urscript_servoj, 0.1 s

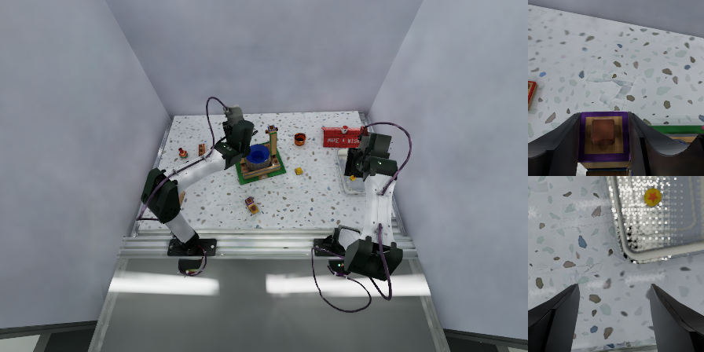R joints -15 58 62 -55 -5 -6, 243 -356 204, 63 -9 -77, -13 -99 1, 51. L joints -41 95 75 -4 -57 -18, 424 121 248, 92 31 -22, 31 -95 -3, 31. Camera -208 -47 932, 51 5 -86, 1 -100 -5
servoj([-0.2637, 1.0130, 1.0882, -0.9657, -0.0824, -0.1082]) # right
rq_move(103) # right
servoj([-0.7136, 1.6654, 1.3139, -0.0783, -0.9945, -0.3100]) # left
rq_move(162) # left

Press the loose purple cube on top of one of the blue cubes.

rq_move(101) # right
servoj([-0.7131, 1.6788, 1.3060, -0.1255, -0.9984, -0.3305]) # left
rq_move(254) # left
